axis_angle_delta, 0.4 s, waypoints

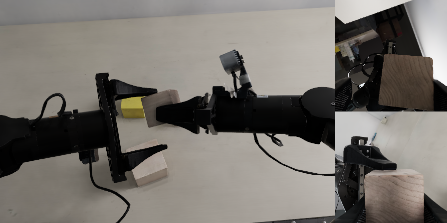R 205 -1 310, 19 95 -25, 45 -31 -83, 49. L 193 27 309, 24 -94 -25, 92 13 38, 85. Camera 5 12 705, 45 -2 -89, -5 -100 0

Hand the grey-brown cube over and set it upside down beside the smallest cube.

right position: 3.9 -2.3 -7.2; rotation: -0.66 -0.50 0.56 35.3; gripper: 0.8
left position: -0.8 3.4 -2.8; rotation: 0.88 -0.38 -0.28 21.2; gripper: 8.7
